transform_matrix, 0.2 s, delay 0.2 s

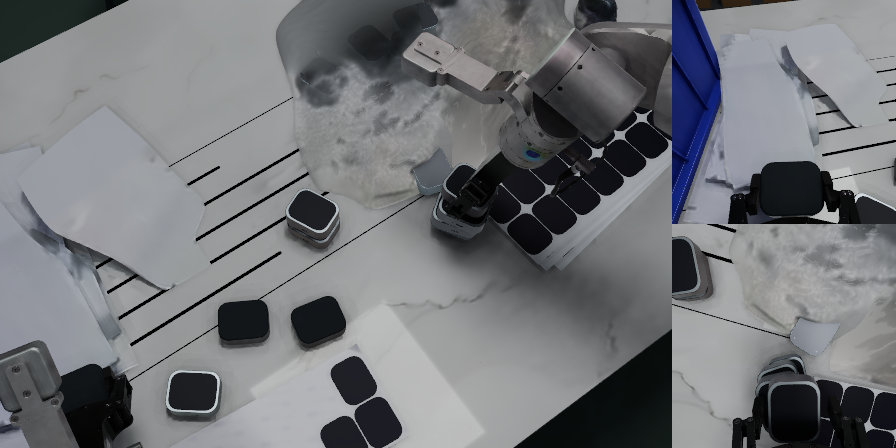R 451 -282 88, 24 10 -96, 38 -93 0, 61. L 442 197 94, 80 -5 -60, -7 -100 0, 58. Camera 155 65 864, 38 -21 -90, -49 -87 0
right matrix: 0.894 0.376 0.244 0.451 0.363 -0.927 0.098 -0.282 0.263 0.001 -0.965 0.088; gripper: 0.061
left matrix: 0.598 -0.068 0.798 0.442 -0.040 -0.998 -0.055 0.197 0.800 0.001 -0.600 0.094; gripper: 0.058

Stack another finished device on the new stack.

right matrix: 0.896 0.374 0.242 0.450 0.362 -0.928 0.092 -0.281 0.259 0.005 -0.966 0.085; gripper: 0.001
left matrix: 0.598 -0.068 0.799 0.442 -0.039 -0.998 -0.056 0.197 0.801 0.003 -0.599 0.094; gripper: 0.016
